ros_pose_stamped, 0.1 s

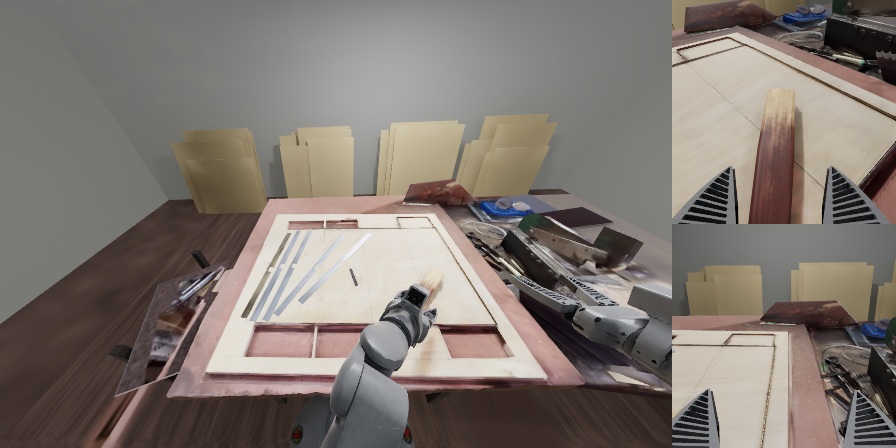R 355 -487 201, 94 0 -35, -1 -100 -2, 119. L 368 -211 80, 59 -56 -58, -69 -73 0, 79. Base. Camera 67 26 632, 79 1 -62, -1 -100 -3
right_pose: {position: {x: 0.3550, y: -0.4872, z: 0.2013}, orientation: {x: -0.821, y: 0.008, z: -0.570, w: 0.006}}
right_gripper: {position: 0.1193}
left_pose: {position: {x: 0.3678, y: -0.2114, z: 0.0802}, orientation: {x: 0.826, y: -0.330, z: 0.425, w: 0.168}}
left_gripper: {position: 0.0790}
base: {forward: 0.0000, left: 0.0000, turn_left: 0.000}

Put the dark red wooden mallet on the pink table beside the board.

right_pose: {position: {x: 0.3550, y: -0.4870, z: 0.2013}, orientation: {x: -0.821, y: 0.007, z: -0.570, w: 0.006}}
right_gripper: {position: 0.1191}
left_pose: {position: {x: 0.3846, y: -0.2207, z: 0.0653}, orientation: {x: 0.822, y: -0.338, z: 0.424, w: 0.173}}
left_gripper: {position: 0.0798}
